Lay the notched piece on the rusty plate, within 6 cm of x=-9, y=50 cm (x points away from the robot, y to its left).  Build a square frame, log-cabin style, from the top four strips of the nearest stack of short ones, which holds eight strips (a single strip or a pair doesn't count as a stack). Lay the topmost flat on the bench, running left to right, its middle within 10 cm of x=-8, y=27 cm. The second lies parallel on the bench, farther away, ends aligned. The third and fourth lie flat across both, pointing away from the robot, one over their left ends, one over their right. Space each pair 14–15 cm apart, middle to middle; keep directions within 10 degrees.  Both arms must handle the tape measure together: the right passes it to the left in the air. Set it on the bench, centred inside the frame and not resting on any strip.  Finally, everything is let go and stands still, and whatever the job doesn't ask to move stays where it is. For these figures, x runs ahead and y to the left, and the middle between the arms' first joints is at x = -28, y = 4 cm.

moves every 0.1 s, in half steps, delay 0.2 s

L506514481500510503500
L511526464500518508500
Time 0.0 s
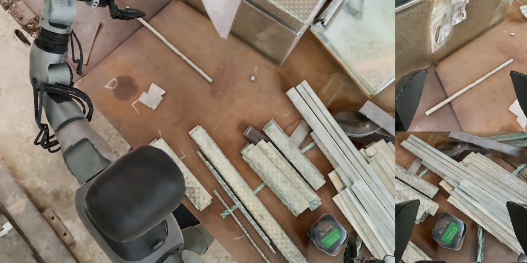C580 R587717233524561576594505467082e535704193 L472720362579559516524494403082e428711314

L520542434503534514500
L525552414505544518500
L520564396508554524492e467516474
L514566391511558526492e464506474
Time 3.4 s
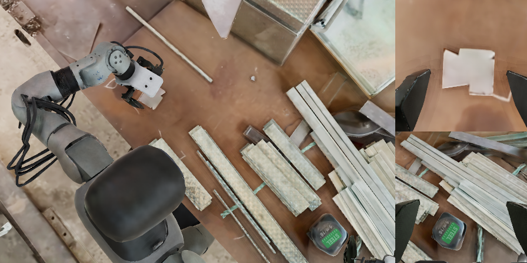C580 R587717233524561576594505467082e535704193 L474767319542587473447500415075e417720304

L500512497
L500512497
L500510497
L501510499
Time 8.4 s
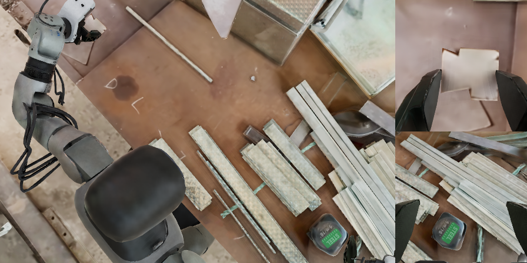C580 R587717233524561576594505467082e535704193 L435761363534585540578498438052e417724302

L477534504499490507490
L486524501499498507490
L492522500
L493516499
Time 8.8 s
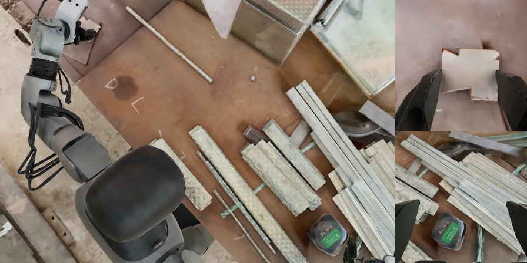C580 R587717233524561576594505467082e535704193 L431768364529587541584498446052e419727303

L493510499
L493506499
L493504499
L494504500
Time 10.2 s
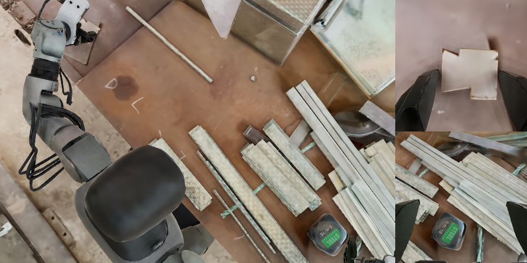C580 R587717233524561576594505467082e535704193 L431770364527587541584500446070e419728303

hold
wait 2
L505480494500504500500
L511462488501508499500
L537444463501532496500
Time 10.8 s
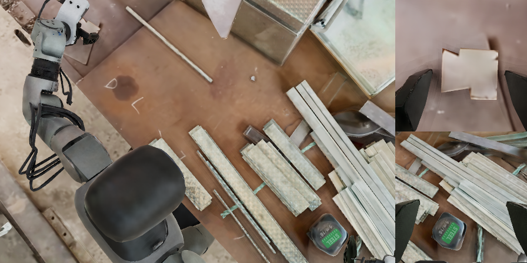C580 R587717233524561576594505467082e535704193 L430769363526588541584500445071e418727302

L563438444504554493500
L582436429505570491500
L595436424507574487500
L604448414505576488500
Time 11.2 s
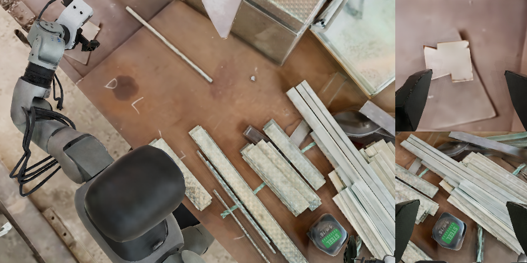C580 R587717233524561576594505467082e535704193 L437761354535588533567501426071e414724299

L613460408504576490500
L617476401503576491460
L616488395498574493460
L615498391497568494460
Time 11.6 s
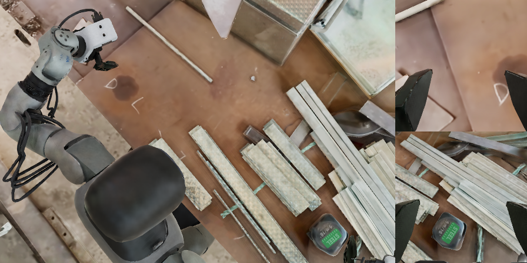C580 R587717233524561576594505467082e535704193 L456754339550585515527501404057e412721297

L612500388497562497475
L605504384496556499488
L598508380493554502500
L586514372490550502500
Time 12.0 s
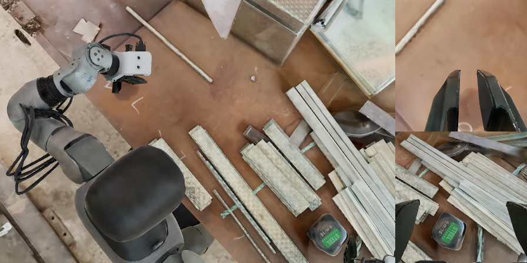C580 R587717233524561576594505467082e535704193 L478752321556583495486503401013e418723303

L576518366490548505500
L554520354489546506500
L535524347489546509500e607514534
L508526338489546509500
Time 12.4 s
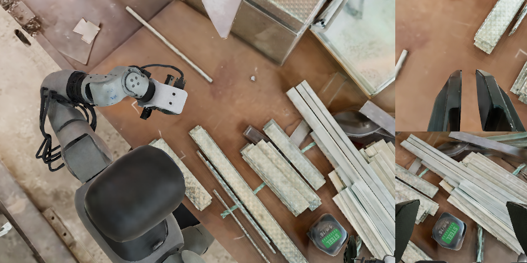C580 R587717233524561576594505467082e535704193 L496750300557579479458506409013e434726313

L500518336486544506500
L503520344483542503500
L512524364483540501500e589516490
L516526403486532501500e564520483
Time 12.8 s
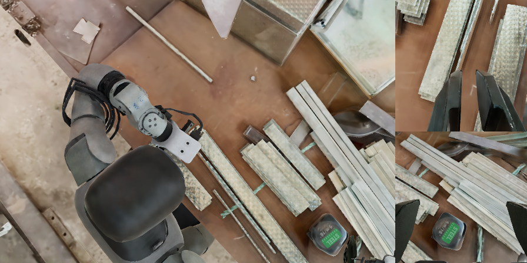C580 R587717233524561576594505467082e535704193 L500753274549578462435504424013e451728316

L521522443494522497500
L513512471497512500500
L510504490
L504500498
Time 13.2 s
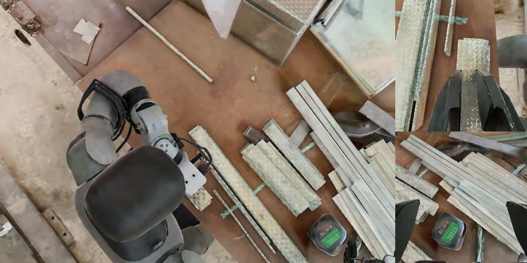C580 R587717233524561576594505467082e535704193 L502757260543575449424499435013e460730314

L503498497
L503498497
L503498497
hold
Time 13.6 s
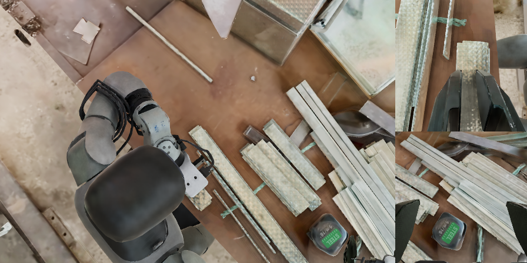C580 R587717233524561576594505467082e535704193 L503757260542575450424499435013e461731314

hold
hold
hold
L501504496
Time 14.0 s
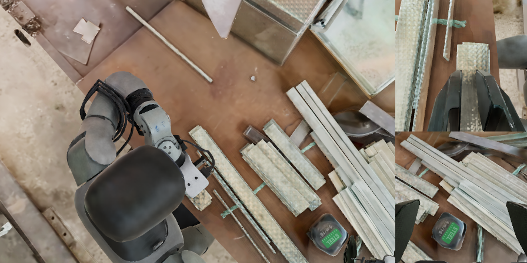C580 R587717233524561576594505467082e535704193 L503757260542575449423499436013e462731314

L504508493
L504510493
L503512497
L501512499e493492507
L501512499e492488509
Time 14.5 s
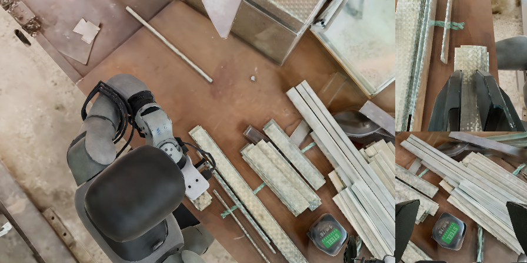C580 R587717233524561576594505467082e535704193 L504758258542575449423499436013e462731313

L501508499
L500508497
L500508500
L499510499
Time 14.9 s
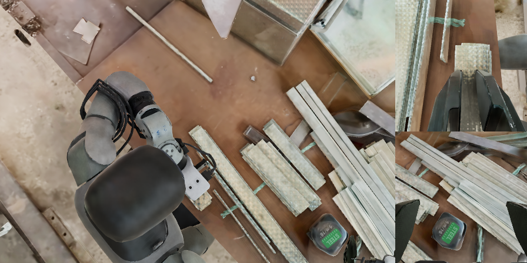C580 R587717233524561576594505467082e535704193 L504760258542576449423499436013e461731314

L497512500
L500500500500500500500
L500500500
hold
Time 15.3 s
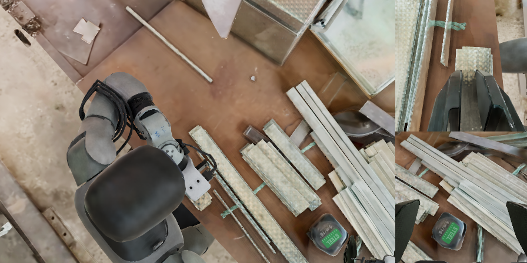C580 R587717233524561576594505467082e535704193 L505760258543574448423500436013e461731313

hold
hold
hold
L499496501
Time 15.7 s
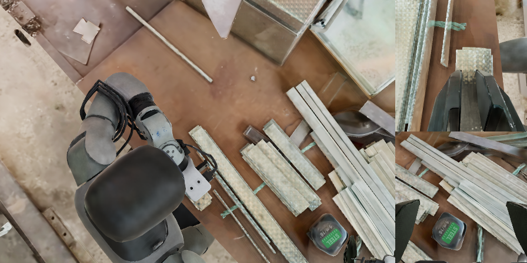C580 R587717233524561576594505467082e535704193 L505760258543574449423500436013e461731313

L499490501
L499490499
L498492496
L500496497497500497532
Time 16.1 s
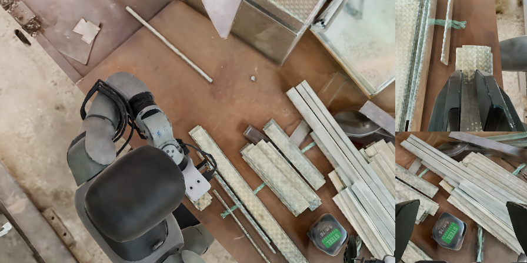C580 R587717233524561576594505467082e535704193 L504760258542575449423500436013e462731314

L501496496497500497532
L503496497498500496518
L504496498
L504496498
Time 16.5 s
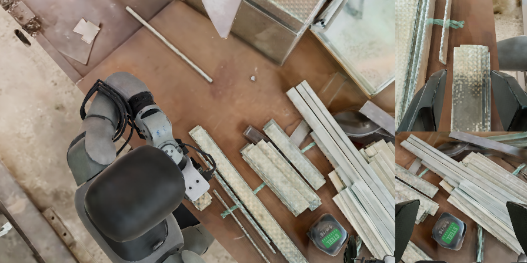C580 R587717233524561576594505467082e535704193 L504760258542575449423499436044e462731314

hold
hold
L500504500
L500508500
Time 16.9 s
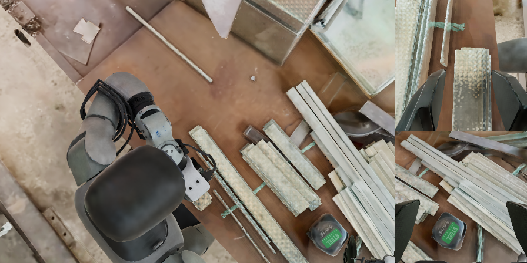C580 R587717233524561576594505467082e535704193 L504759258543574449423500436044e461731314

L499510499
L497512500
L497508500
L497506500
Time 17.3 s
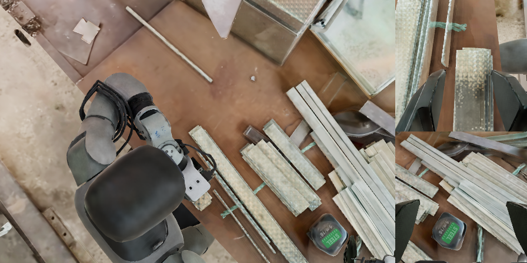C580 R587717233524561576594505467082e535704193 L505760258544574449424500435044e461732313

L496504499
L496504499
L496502499e500492506
Le500492506
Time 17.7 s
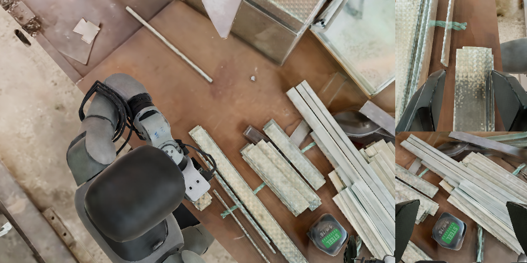C580 R587717233524561576594505467082e535704193 L505761258544574449424500435044e460732313

hold
L497502497
hold
hold
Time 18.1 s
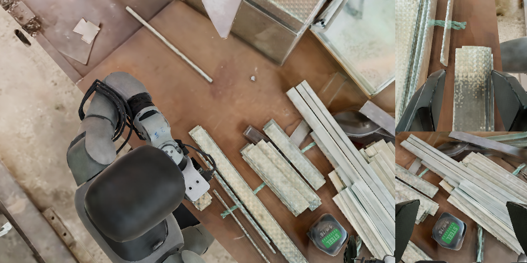C580 R587717233524561576594505467082e535704193 L504761258544574449423500436044e460731314

hold
hold
hold
L501500501500500500474
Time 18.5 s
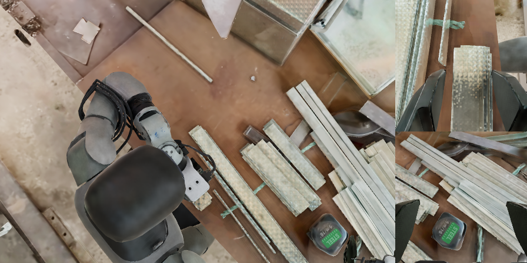C580 R587717233524561576594505467082e535704193 L504761257543574448423500436044e460731314

L501500501500500500474
L501500501500500500486
L501500501500500500490
L500500500500500500490
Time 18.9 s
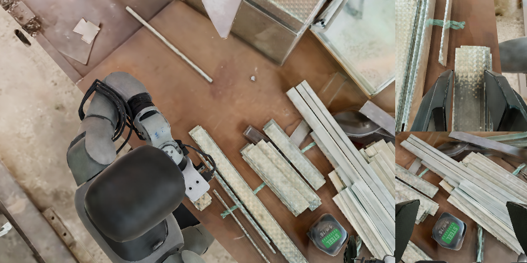C580 R587717233524561576594505467082e535704193 L504761257543574448423500436030e460731314

L500500500500500500490
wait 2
L500490500
L500480500
L500460500
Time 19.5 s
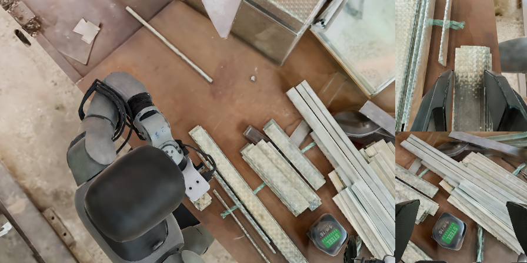C580 R587717233524561576594505467082e535704193 L504761258543574448423500436030e461730314

L499446499
L496460496
L493482496
L499496499
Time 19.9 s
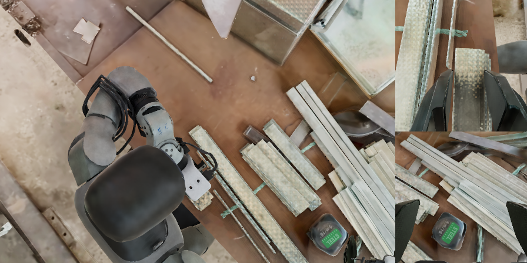C580 R587717233524561576594505467082e535704193 L505753258543574449423501436030e464727315

hold
hold
hold
hold
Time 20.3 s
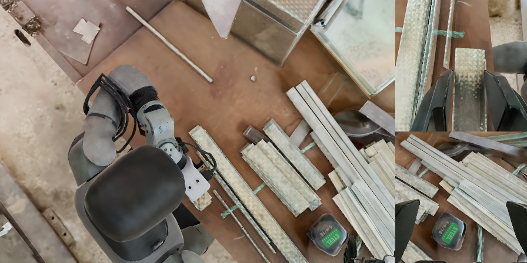C580 R587717233524561576594505467082e535704193 L504753258543574448423500436030e465725316

hold
hold
L506494522496494496490
L513490545493488493490
L526480587490476485490
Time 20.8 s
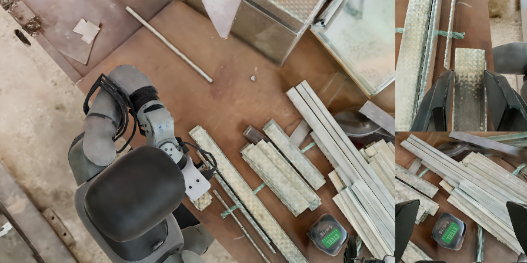C580 R587717233524561576594505467082e535704193 L504753258543573447424498435030e461725316

L534468611485470478490
L515458631485478472490
L492448632486494468490
L445456615496516472490
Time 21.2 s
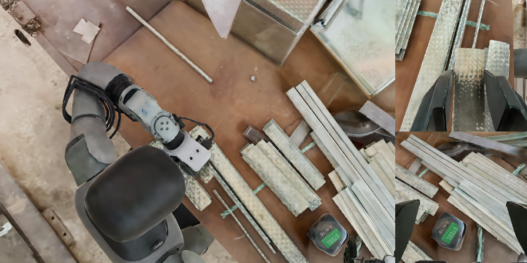C580 R587717233524561576594505467082e535704193 L506751276555565448436493423030e442722316

L413462591502532477490
L388482568514536488490
L385490557524534492490
L390522554534522502490
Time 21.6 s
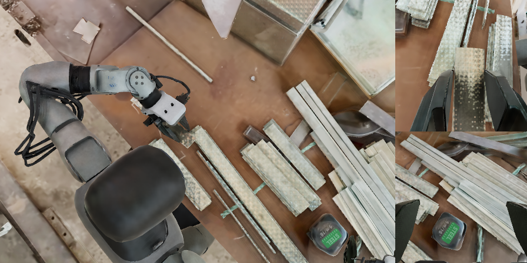C580 R587717233524561576594505467082e535704193 L489749292553558438429490430030e421713309

L393552553539510511490
L418580538530500517490
L444592528523498516490
L468574511513498512490e500506497
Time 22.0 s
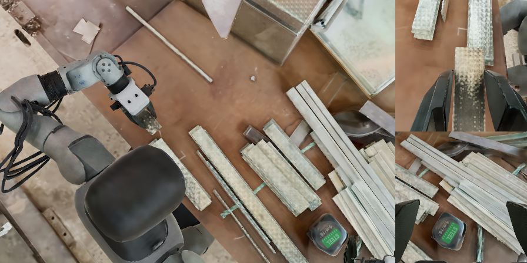C580 R587717233524561576594505467082e535704193 L471756301548569446426499433030e412714300

L476556502505498510490e500500500
L484534496500500506490
L490524496
L491520495
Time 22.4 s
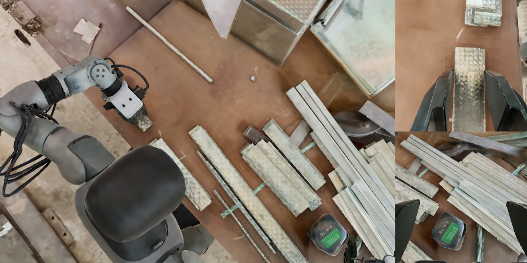C580 R587717233524561576594505467082e535704193 L468766303546574451427501432030e411716298

L491520495
L491514495
L491508495
L491506495
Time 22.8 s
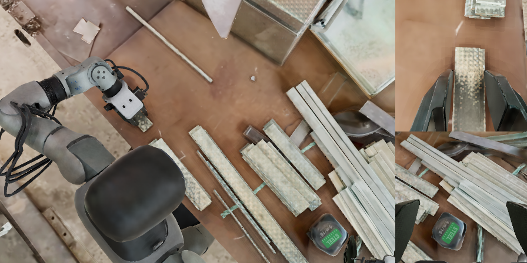C580 R587717233524561576594505467082e535704193 L468769303546574451427501432030e411717298

L491506495
L491504495
L493504493
L496502496
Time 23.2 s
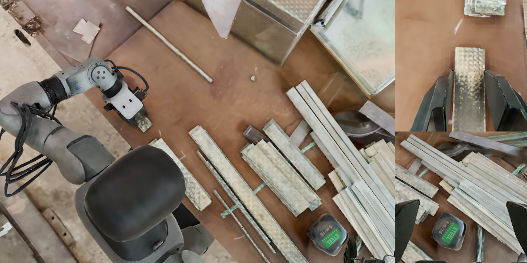C580 R587717233524561576594505467082e535704193 L468769303546574451427500432030e411718298

hold
hold
hold
hold
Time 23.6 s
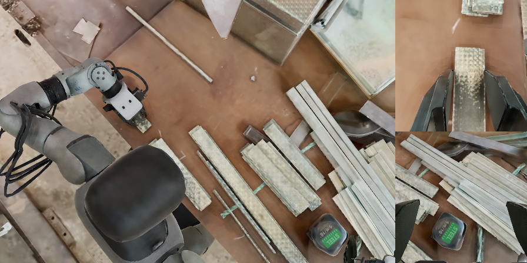C580 R587717233524561576594505467082e535704193 L467769302545575451426500432030e411717298

hold
L500500500501500501516
L500500500501500501516
L500500500500500500510
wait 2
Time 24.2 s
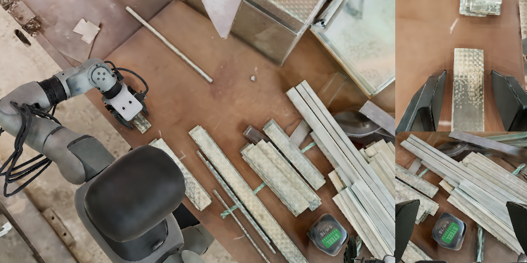C580 R587717233524561576594505467082e535704193 L467769302544575451426499432044e411717298

hold
L506478497
L511456494497500497500
L543424477490498490500
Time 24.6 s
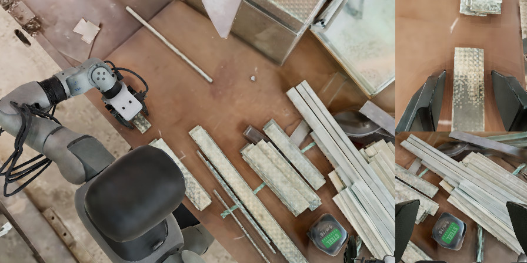C580 R587717233524561576594505467082e535704193 L467769303544575451426500432044e411716299

L570406466484496482500
L602424452482490484500
L621450446483484486500
L628482433487484496500
